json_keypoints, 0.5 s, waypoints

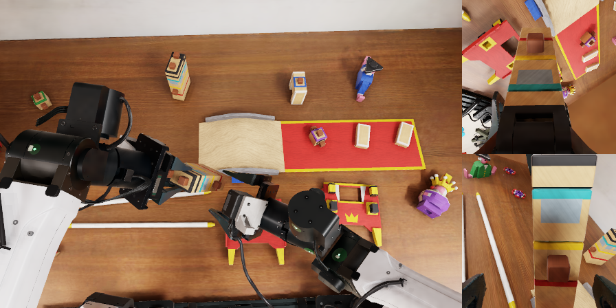R 223 39 196, 50 83 -27, 83 -36 42, 76. L 237 107 256, 11 -62 -78, 82 -39 43, 31. Camera 66 30 793, 36 -1 -93, -3 -100 0
{"right": {"points": [163.4, -59.8, 228.7, 182.9, 56.5, 175.9, 262.7, 22.0, 216.3]}, "left": {"points": [223.7, 181.1, 349.1, 258.2, 96.8, 266.9, 216.6, 116.5, 245.0]}}

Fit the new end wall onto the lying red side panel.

{"right": {"points": [177.9, -38.4, 236.1, 199.4, 79.1, 187.2, 277.6, 43.1, 228.1]}, "left": {"points": [223.6, 181.1, 349.1, 245.6, 102.8, 260.3, 229.2, 110.5, 251.7]}}
